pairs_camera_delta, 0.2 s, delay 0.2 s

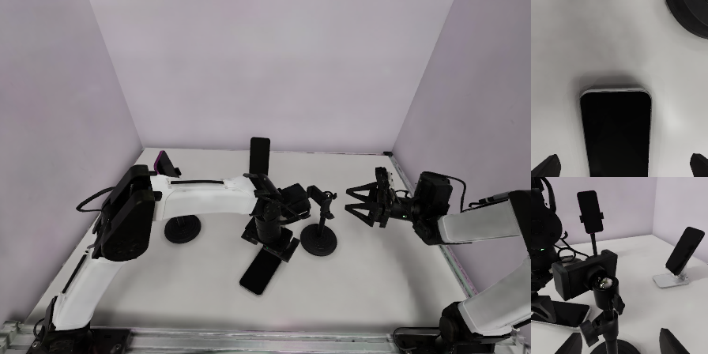R 226 61 676, -95 -15 28, 31 -59 74, 59. L 16 196 699, 7 65 76, 85 36 -39, 93. Camera 672, 2 -75 -66

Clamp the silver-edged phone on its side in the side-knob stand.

R: position x=-1 y=+2 z=+3 rotation rx=+2.5 ry=-3.8 rz=-3.1 grip=+1 | L: position x=+0 y=+0 z=+0 rotation rx=+0.0 ry=-0.1 rz=+0.0 grip=+1
